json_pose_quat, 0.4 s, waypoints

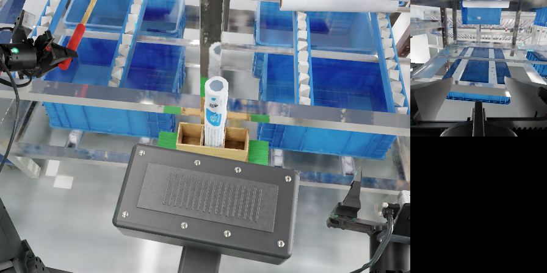R 247 -257 185, 100 -1 -7, 1 100 -4, 86. L 488 380 3, 58 -57 -58, -14 63 -76, 21. Camera 6 -24 767, 41 8 -91, 19 -98 0
{"right": {"position": [0.247, -0.257, 0.185], "rotation": [0.682, -0.010, 0.731, -0.020], "gripper": 0.086}, "left": {"position": [0.488, 0.380, 0.003], "rotation": [0.250, -0.194, 0.868, -0.383], "gripper": 0.021}}

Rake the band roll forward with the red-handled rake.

{"left": {"position": [0.486, 0.381, 0.000], "rotation": [0.246, -0.199, 0.869, -0.380], "gripper": 0.000}}
